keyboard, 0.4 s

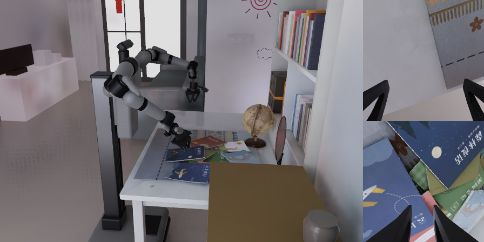R 25 725 1564, 31 88 36, 59 -47 65, 24. L 78 649 2203, -8 98 -16, -37 -18 -91, 89. Camera 845, 0 34 94, 100 0 0

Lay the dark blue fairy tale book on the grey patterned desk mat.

R> a11 f22 s2 i8 q24 l7 L> d1 r16 w58 q17 l1
